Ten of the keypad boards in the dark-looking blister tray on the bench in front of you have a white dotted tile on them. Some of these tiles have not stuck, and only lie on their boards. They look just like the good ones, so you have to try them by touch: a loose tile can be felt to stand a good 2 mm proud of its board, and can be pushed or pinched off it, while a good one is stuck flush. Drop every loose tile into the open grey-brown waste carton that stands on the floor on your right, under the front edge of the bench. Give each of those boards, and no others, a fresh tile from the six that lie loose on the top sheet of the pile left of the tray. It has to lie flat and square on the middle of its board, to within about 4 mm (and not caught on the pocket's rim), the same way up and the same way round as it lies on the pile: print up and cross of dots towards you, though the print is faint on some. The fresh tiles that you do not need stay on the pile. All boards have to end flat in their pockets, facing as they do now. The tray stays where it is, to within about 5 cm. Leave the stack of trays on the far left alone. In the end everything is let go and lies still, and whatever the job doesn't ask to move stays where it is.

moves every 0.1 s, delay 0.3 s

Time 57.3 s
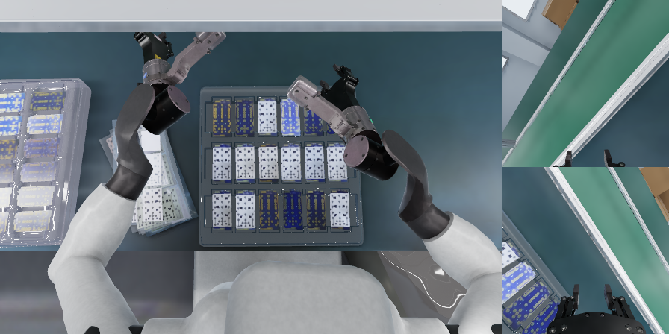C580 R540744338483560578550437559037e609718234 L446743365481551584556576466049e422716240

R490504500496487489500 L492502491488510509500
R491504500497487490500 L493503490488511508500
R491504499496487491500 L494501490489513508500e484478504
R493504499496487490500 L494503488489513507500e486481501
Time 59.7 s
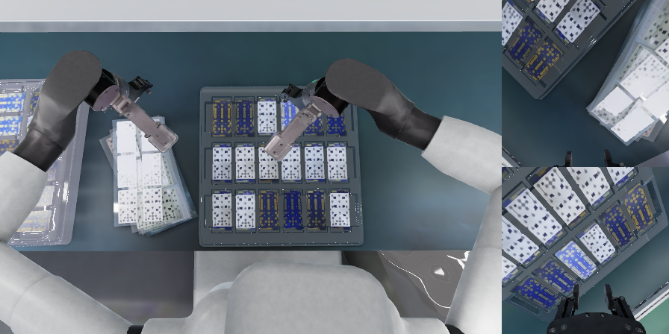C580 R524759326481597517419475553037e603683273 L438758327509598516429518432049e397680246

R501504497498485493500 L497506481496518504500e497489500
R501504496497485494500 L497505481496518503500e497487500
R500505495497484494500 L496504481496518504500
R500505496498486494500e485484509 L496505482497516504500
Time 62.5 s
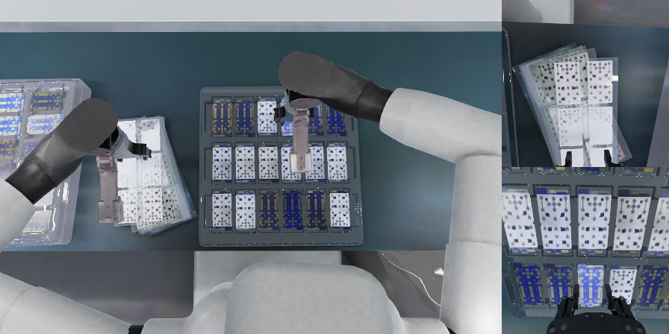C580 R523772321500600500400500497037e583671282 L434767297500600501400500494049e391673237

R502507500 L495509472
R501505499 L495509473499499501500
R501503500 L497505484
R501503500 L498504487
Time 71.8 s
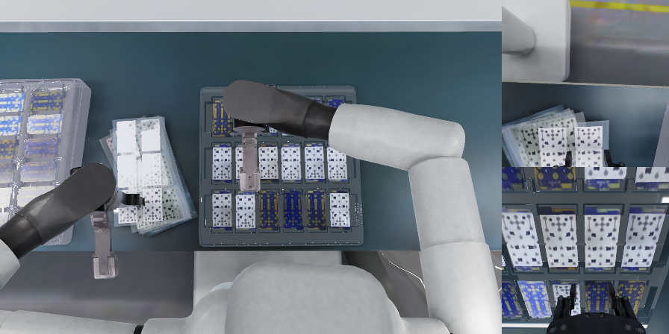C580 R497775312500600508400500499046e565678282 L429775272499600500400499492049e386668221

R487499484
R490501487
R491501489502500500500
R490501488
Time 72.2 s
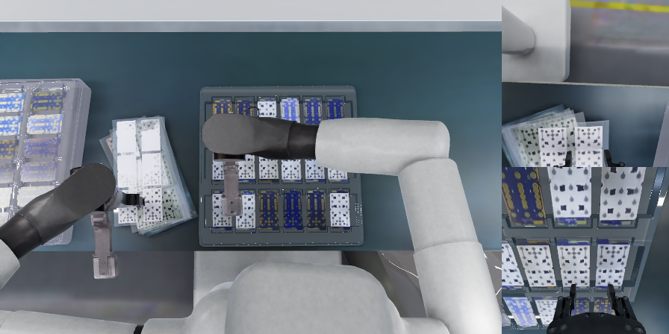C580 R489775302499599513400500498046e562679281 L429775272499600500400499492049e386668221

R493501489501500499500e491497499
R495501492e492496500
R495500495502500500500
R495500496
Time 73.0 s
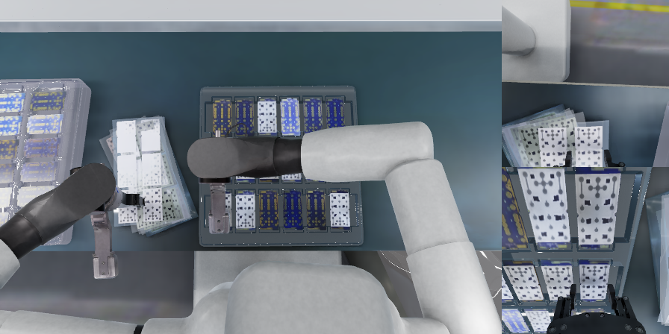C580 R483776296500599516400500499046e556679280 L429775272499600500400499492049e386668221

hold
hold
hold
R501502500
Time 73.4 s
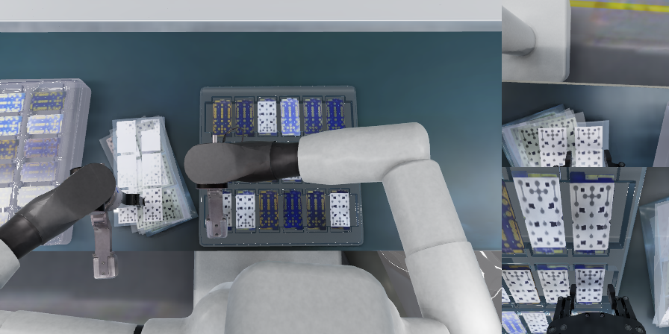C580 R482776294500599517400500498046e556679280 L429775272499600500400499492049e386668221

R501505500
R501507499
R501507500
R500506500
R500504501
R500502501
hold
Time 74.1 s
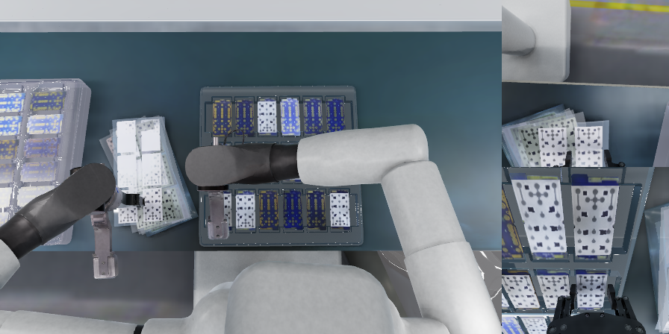C580 R483779294500599517400500498046e555680280 L429775272499600500400499492049e386668221

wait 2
R500500501500500500494
R500501500500500500494
R500501500500500500492
R500500500500500500494
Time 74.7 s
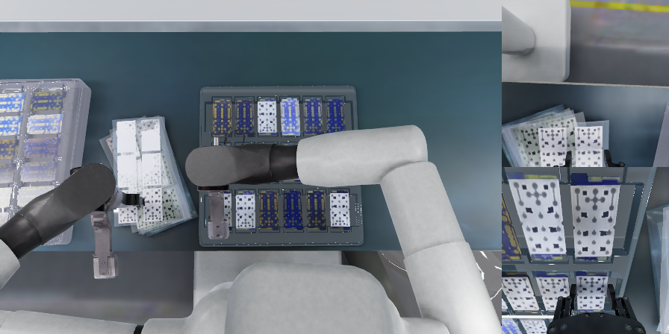C580 R483779294500599517400500498046e555681280 L429775272499600500400499492049e386668221

hold
hold
hold
hold
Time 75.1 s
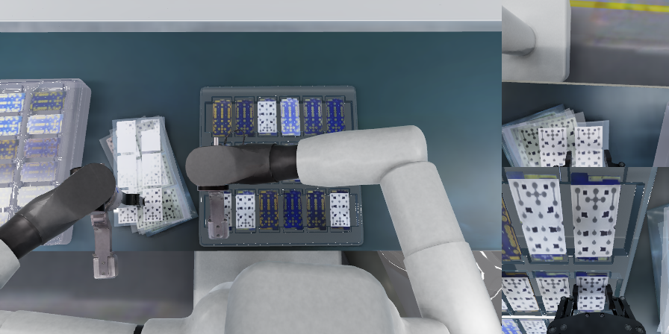C580 R483780294500599517400500498039e555681280 L429775272499600500400499492049e386668221

R500495500500500500510
R500490500500500500510
R512491504496500500507
R523495509493500500500
R523497511494501499500
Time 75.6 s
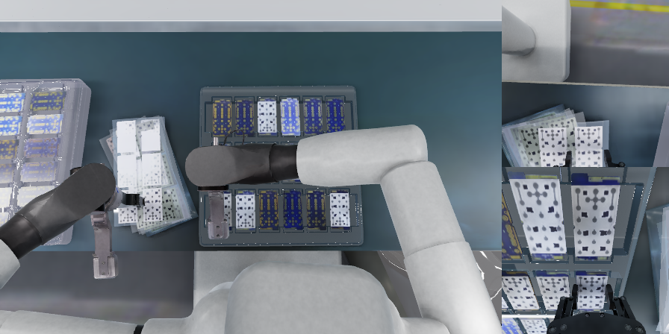C580 R482779294500599517400500498043e556680280 L429775272499600500400499492049e386668221

R517500507494500500500
R515502506495500500500
R515502508496501500500
R511502505496501500500
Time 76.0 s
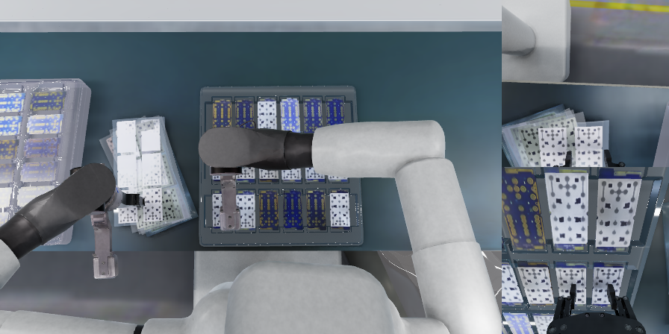C580 R490777296500600507400500496046e562679281 L429775272499600500400499492049e386668221

R509501505
R507501504498500500500
R506501503
R504504503
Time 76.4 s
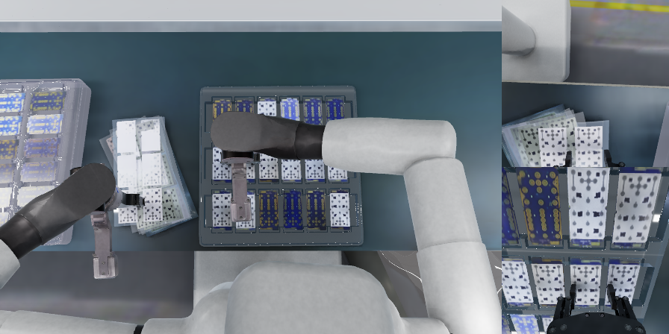C580 R495778298501600502400501497046e565679282 L429775272499600500400499492049e386668221

R502506501
R502506500e497498500
R501504500e497497501
hold
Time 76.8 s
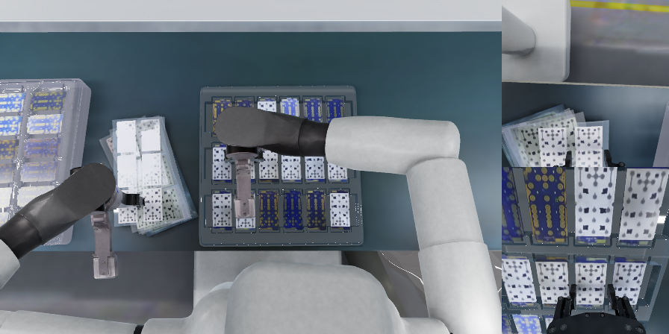C580 R496779299500600501400500497046e566679282 L429775272499600500400499492049e386668221

hold
hold
hold
R500500500499500500494
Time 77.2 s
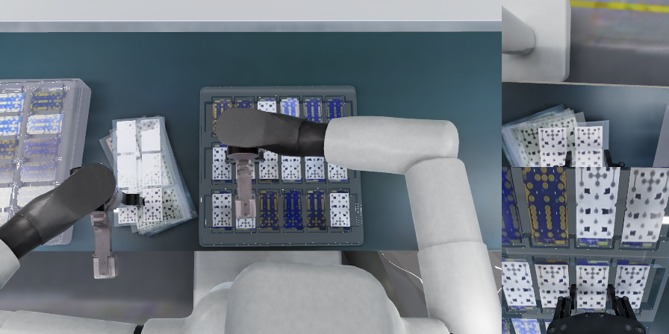C580 R496780299501600501400501497046e565678282 L429775272499600500400499492049e386668221

R500500500499500500494
R500500500500500500492
R500500499500500500494
R500500499500500500495
R500500499500500500495
R500500500500500500505
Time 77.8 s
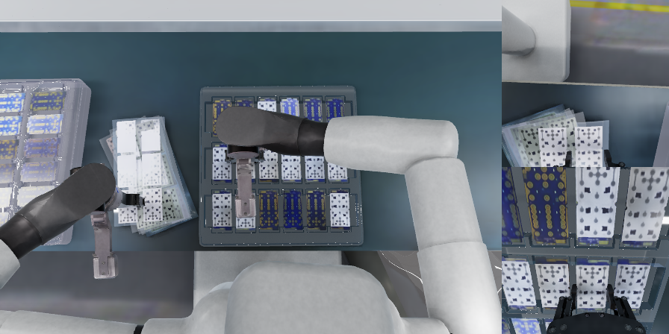C580 R496780299501600500400501497043e565678282 L429775272499600500400499492049e386668221

hold
R500496500 L499504500
R500493500 L499507501
R504484501 L498509499
R508479501 L498509499500499499500
R506484502 L499507499
R508490502 L499504498
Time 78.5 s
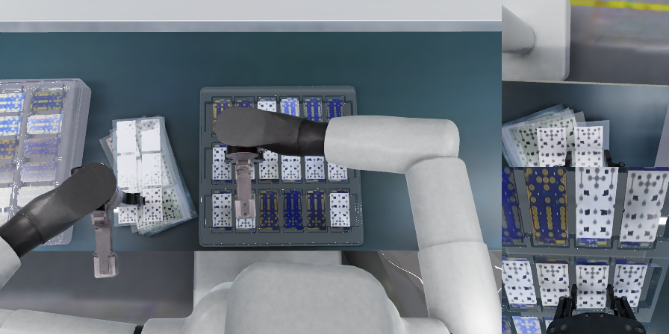C580 R497777298501600500400501496043e566677282 L429777273500600500400500492049e386668222

R511493501 L500503498
R512493501e509487502 L499503498
R509494501e506486502 L499503499
R509495503 L499503499
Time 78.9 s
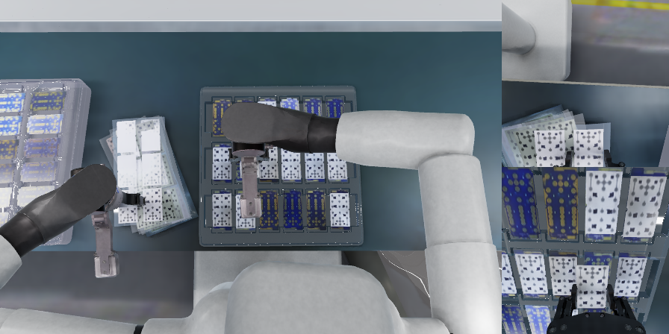C580 R500773298500600500400500496043e570674283 L429778273500600500400500491049e387669222

R508496502 L500502499
R507496500 L500502498
R507496500 L499502498
R506497501 L499502498
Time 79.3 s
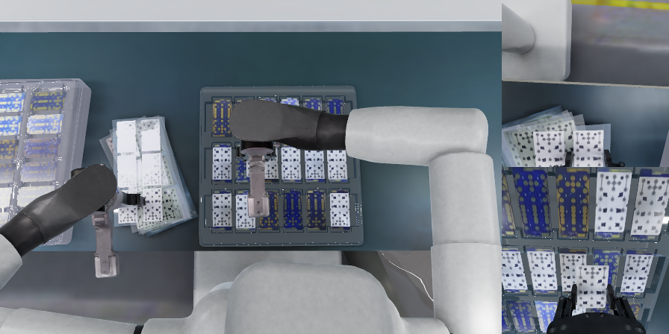C580 R503770299500600500400500496043e573670284 L429779273500600500400501491049e387669222

R504499501e500491501
R502500500e499492501
hold
hold
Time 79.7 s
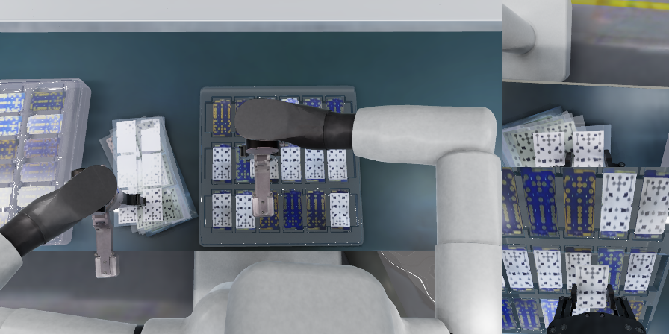C580 R505769298500600500400500497043e575668284 L429779273500600500400501491049e387669222

hold
L499502499
L499502499
L499502499
L499502499
L499502499
L499502499
L499502499
L499502499
L499502499
L499502499
L499502499
L499502499
L499502499
L499502499
L499502499
R515499496 L499502499500500501494
R529498492 L499501499500500501494
R534499494 L499501499500500501494
R533498493 L499501499500500501487
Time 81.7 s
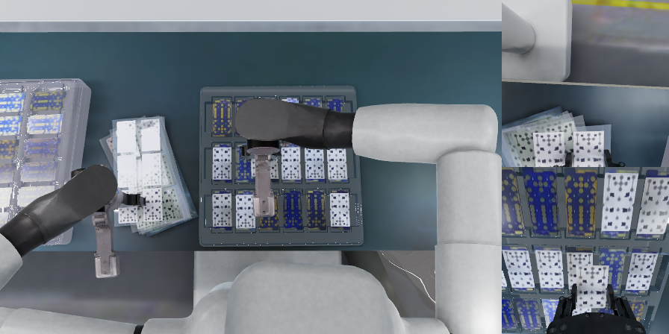C580 R507769297500600500400500496043e577666284 L429779273501600500400501491048e387669222

R535498492 L498501499499500500487
R534498493 L497502499499500500487
R534498493499504500500 L497498499500500501494
R535498492498507500500e528489490 L497495499500500501494
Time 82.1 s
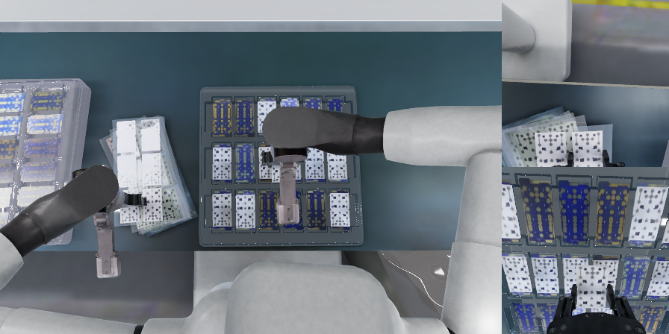C580 R519768295500600500400500496043e587664282 L430779273501600501400501492042e387669222

R533498493498507499500e525490490 L498493499500500501494
R534498493499507499500 L506490505500500500504
R535498492499508499500 L513487509
R533498492498507499500 L515487511
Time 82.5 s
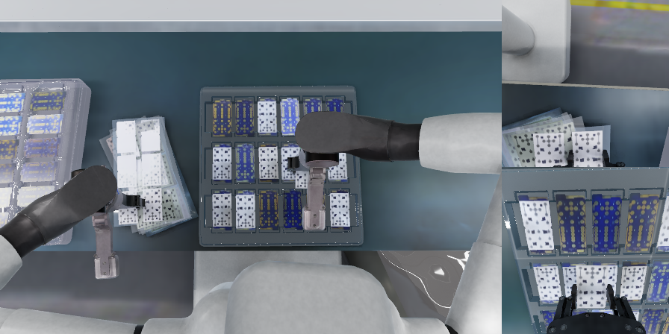C580 R534767291501600498400501503043e600660278 L429779272500600500400500491042e387669222

R533498492498507499500 L517489510
R535498490498508499500 L518491511502502499500
R533499491498508500500 L518492511
R533499490498508500500 L517494511
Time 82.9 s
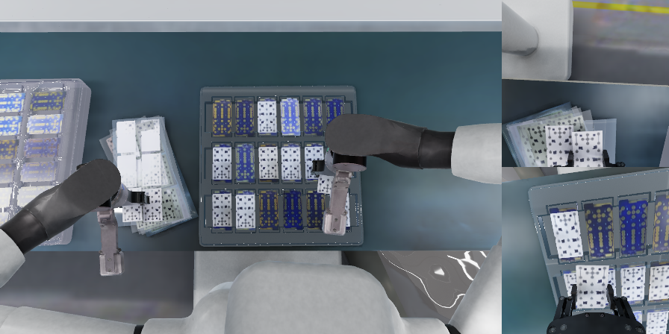C580 R547767287501600496401502513043e611658272 L433775274499600499400499491042e387670224

R534498487498508499500 L519495512
R531498487498508499500 L518496511
R531499486498508499500 L518497511
R533500484498508499500 L519498511501501500500
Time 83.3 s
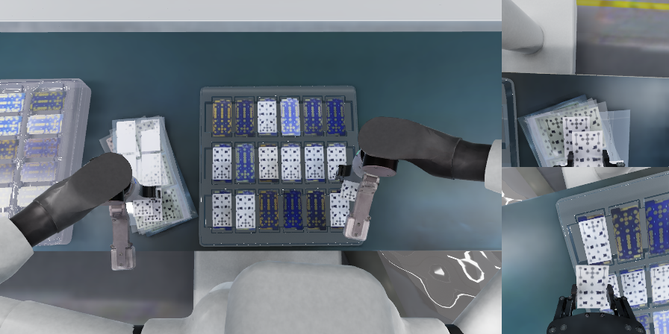C580 R560766283501600493403503524043e621657263 L440773277500600499400500493043e388672229

R530500484498507499500e524507467 L518498511
R529499483498508499500e524509464 L518497511
R528500480498509500500 L518498512501501500500
R527500481498508500500 L517498511
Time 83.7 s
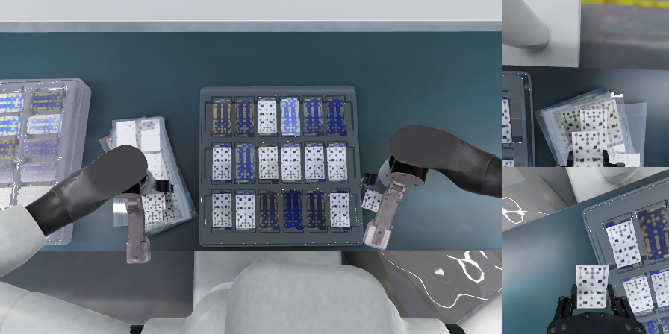C580 R573766277502599490406506534043e630657252 L447773280500600500400500493043e391675235

R527500479498507500500 L518498511
R528500477498508499500 L519498512501501499500
R526500478498508499500 L518498511
R524501477498508500500 L517497511
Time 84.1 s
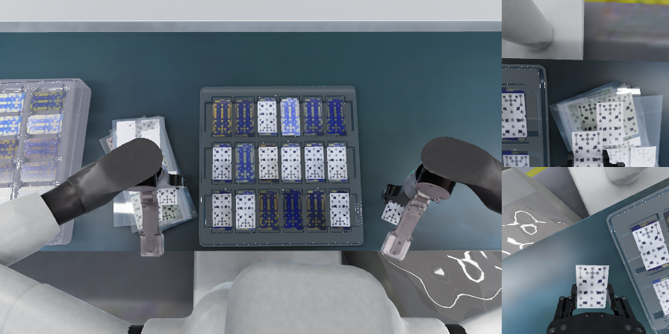C580 R584766269501599487410506544043e638659238 L454773284500600500400500494043e394678241

R525501475498508500500 L518497511e511498520
R524501475498508499500 L518498511501501500500e511495520
R523501475498508499500 L516498511
R524501474498508500500 L518498510
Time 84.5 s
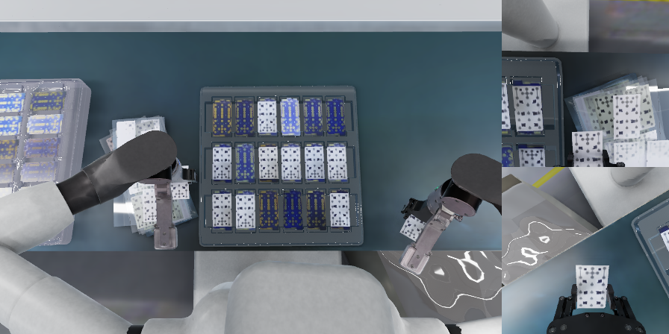C580 R593766261500599485415508552043e642660224 L460773286500600500400500495043e397680246

R522501475498508500500 L517498509500501499500
R523501475498509499500e497494467 L518498510
R524501474498509499500e495489470 L518498512e515493520
R524502472497507499500 L518498511501501500500e515490520
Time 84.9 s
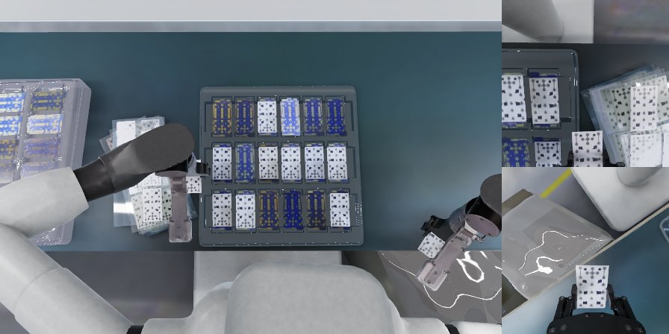C580 R604767250499598482422511562043e643662205 L468773290500600499400500496043e403680254

R524502472497508499500 L516498511
R525501475498508499500 L517498510
R524501477498508499500 L516498509
R515500486499505499500e497485493 L510498507e509490512
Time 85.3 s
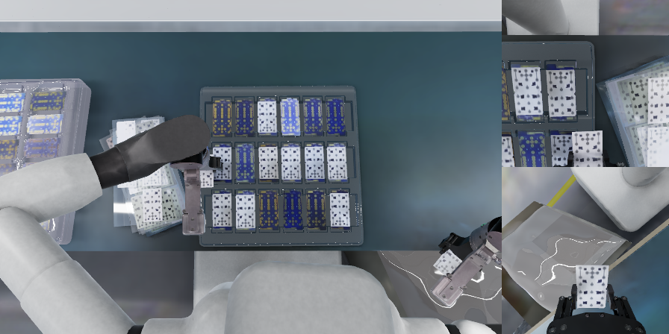C580 R612767240498598479429513570043e641659194 L475773294500600500400500497043e408679261

R513500488499504499500e499483499 L509498506501501499500e509487512
R513501485498503499500 L507497507
R514501486498504499500 L508497506
R512500490499503499500 L507498505
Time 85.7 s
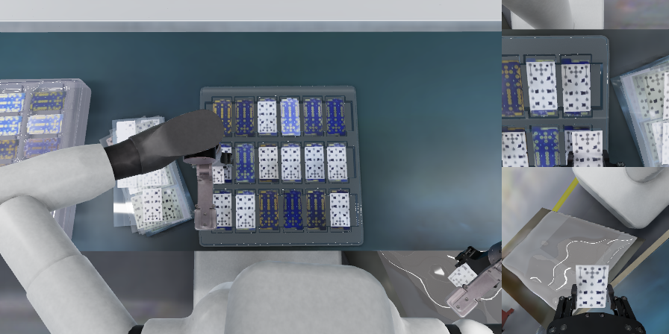C580 R619767234497597478435515575043e639656187 L480773296501600500400501498043e412678265

R509500492500503499500 L506498505e508491508
R508500493e499488501 L505498504e508488509
R508500492499502500500e500487504 L503498505
R508500491 L504498504
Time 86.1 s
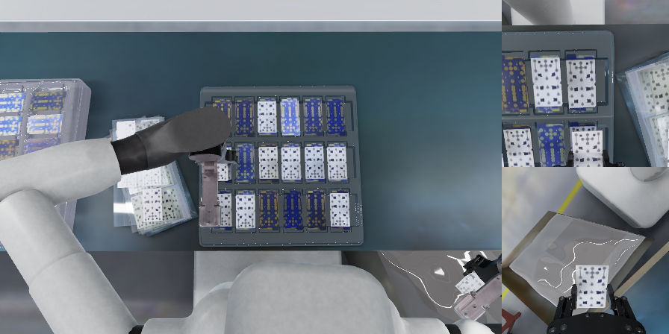C580 R622768229496597477438516577043e638653185 L482773297501600499400501498043e415676267

R507500493499502499500 L505498503
R507499495 L504498503
R505500497 L502498503e504492505
R503500498e500496503 L501498502e503492504
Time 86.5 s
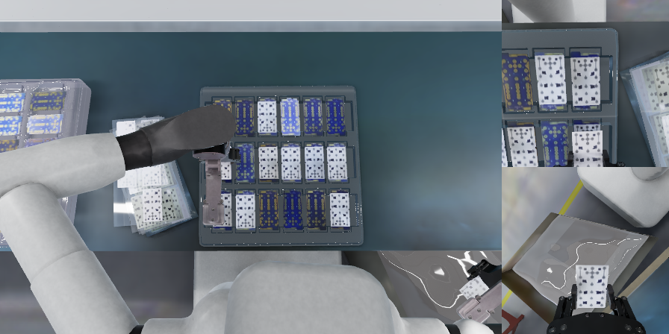C580 R624768227496597476440516578043e637650185 L484773298501600500400501498043e416674270

R503500499 L500497503
R503499499 L501498502
R502500500 L501498502
L501498501
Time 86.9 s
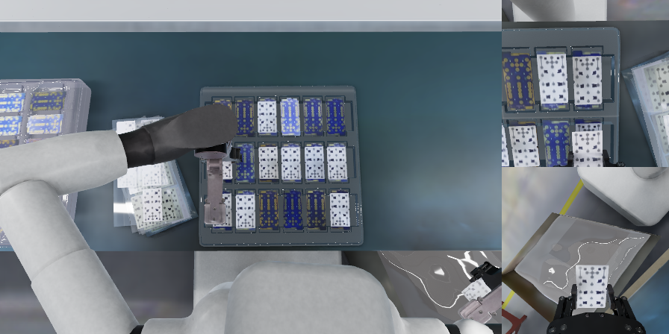C580 R625768226496597476441517579043e637649185 L484773298501600500400501498043e417672270

hold
hold
hold
hold
R500500500500500500514 L512504501
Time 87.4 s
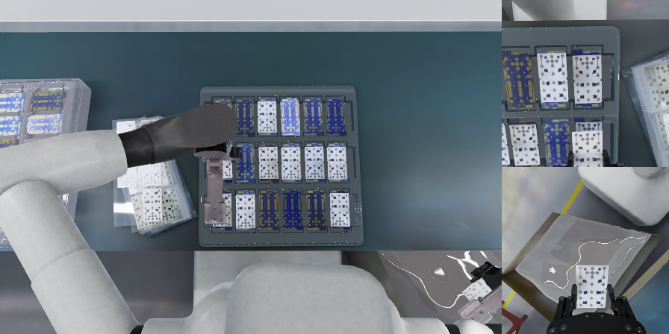C580 R625768226496597476441517579043e637649185 L484773298501600500400501498043e418672271

R500500500500500500505 L522507501
L521508500
L515508500
L512509500e515499508
L510508500e514498507
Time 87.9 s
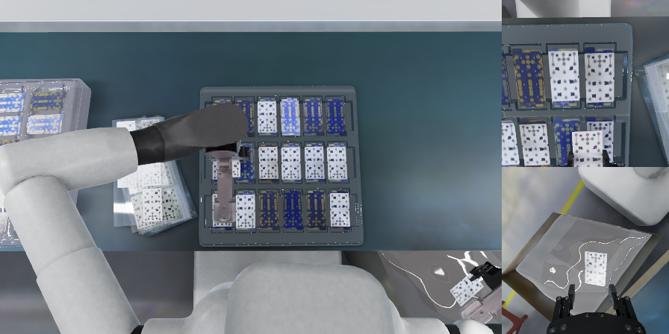C580 R626768226496597476441517579050e637649185 L490774299501600501400501498043e422673273

Re501495506 L506506502
Re501494506 L505506501
L505506499
L504506499
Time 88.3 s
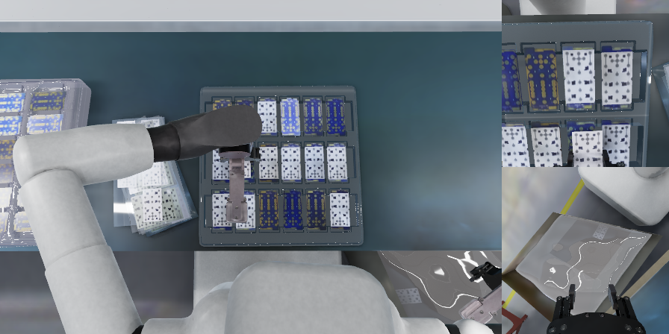C580 R626768226496597477441517579049e637648186 L495777300501600501400501498043e428674276

L502507499
L500508499e505498503
L498506499e504497502
L497502501
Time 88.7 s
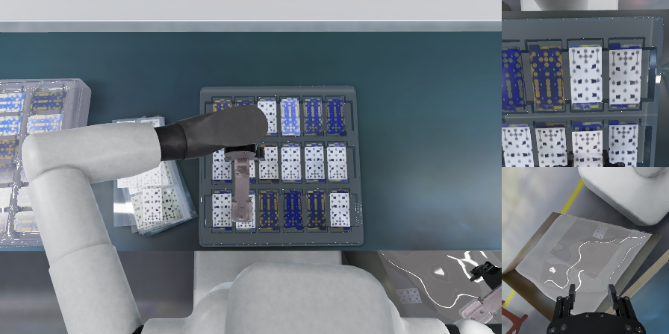C580 R626768226496597476441517579049e638648187 L497779300501600501400501498043e430675277

L498502501
L498501501
L498501500
L498501500
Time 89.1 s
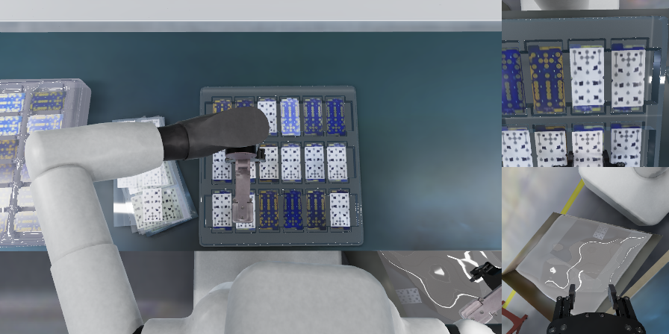C580 R626768226496597476441517579049e638647187 L497780299502600500400502498043e431674277

L498501500
L498501500
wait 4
R490499511501495501500 L499501500500501500514
R480499522502490501500 L499500500500501500506
R479499524503489501500
R478498524503489501500
R477498526503489501500
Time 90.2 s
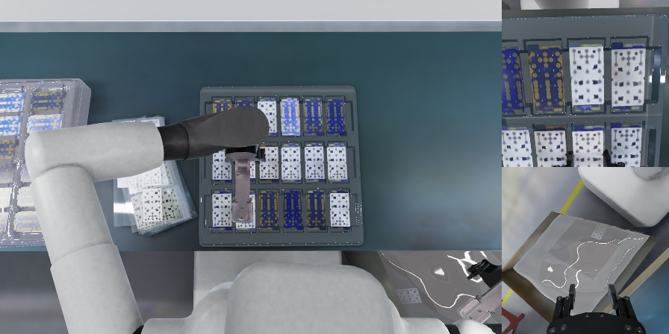C580 R622768230497597477436516575049e639649190 L497780300502600501400502499050e431674277

R478499524503490501500
R479499523503489501500 L500496499
R477498525503488501500 L500493499
R479498524503490501500 L502492500
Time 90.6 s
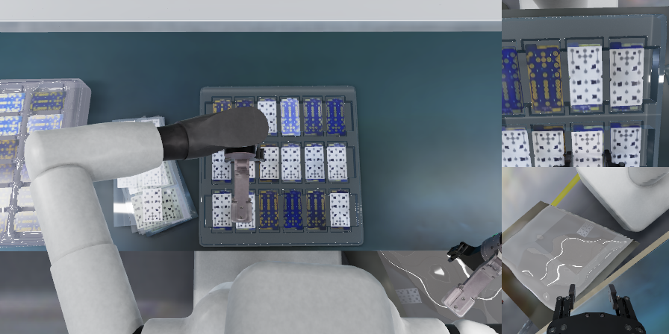C580 R613767240499598481425512566049e641653197 L497780300501600500400501499049e431674277

R479499524503490501500 L493487497e491487499
R478499526503488500500 L483483492500499500500e481482494
R479498524503489500500 L480484492
R478498524503490501500 L479489490
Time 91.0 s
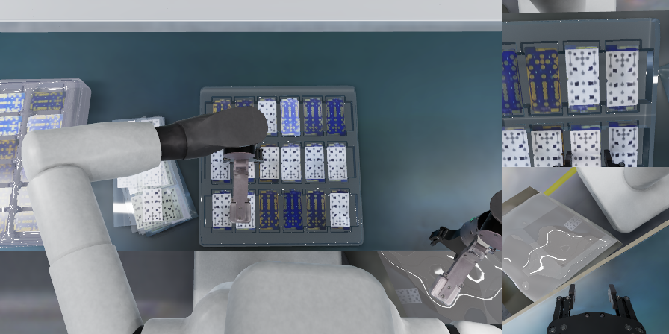C580 R604767249500599484416508554049e643658206 L495777298501600500400501499049e428672276

R477498526503489501500 L475491489501499499500
R480499524503489501500 L478493490
R479499523503489501500 L478496489500498500500
R477499524503489500500 L475498488
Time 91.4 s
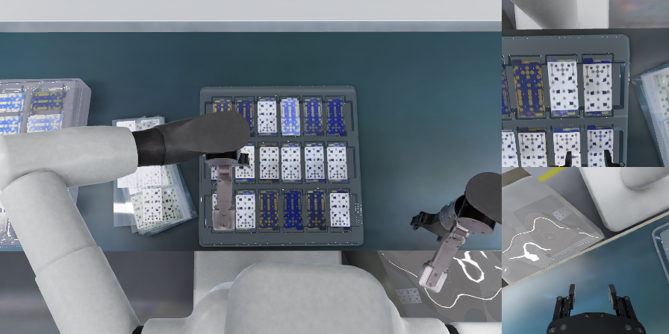C580 R595766259501599488409505540049e643662217 L485773294500600500400500498049e420667273

R479499522503490500500 L477499489
R478500521503490500500e493515523 L478499489
R475501522503488500500e491517526 L475499487500499499500
R475503517502490501500 L477499488
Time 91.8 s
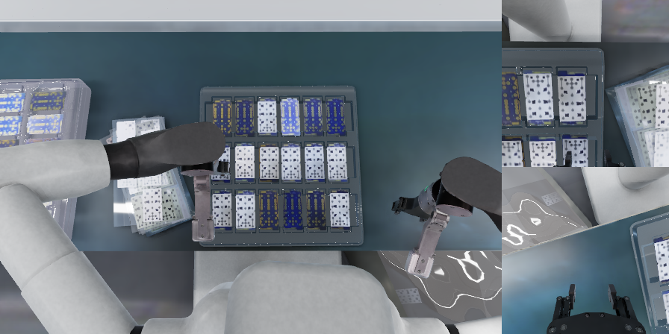C580 R585766268501600493404503526049e641667228 L475772289500600500400500496049e411665266

R474504512502490501500 L477499488500498500500
R470506510503488501500 L475499488
R472506507502489501500 L478499489
R473509496501493500500 L478500489
